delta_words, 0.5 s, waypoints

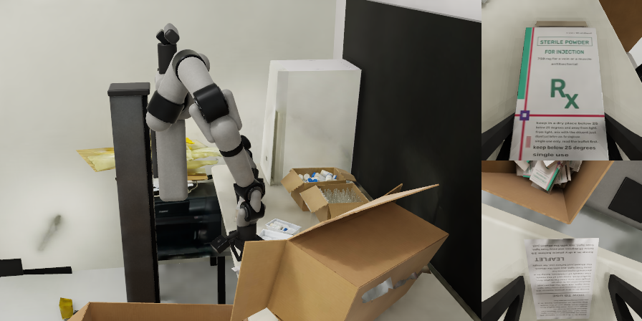R 17 846 1428, 0 100 1, -52 -1 85, 71. L 27 846 1858, -10 67 -74, -99 -1 13, 69. Camera 866, 0 34 94, 100 0 0

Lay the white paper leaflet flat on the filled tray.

R right 1 down 4 near 6 tipaway 0 open 2 L right 0 tipaway 0 close 3
